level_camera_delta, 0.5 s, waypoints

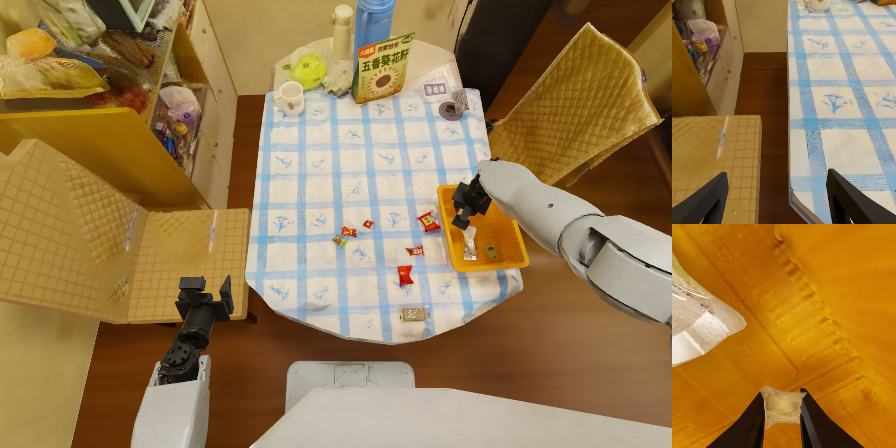R 395 935 450, 0 100 0, -86 0 51, 21. L -284 771 188, 0 47 89, 100 0 0, 61. Base. Head 0 66. Camera 959, 0 92 40, 100 0 0

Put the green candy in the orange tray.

R498505498499499500510 L500500500500500500501 B500500500
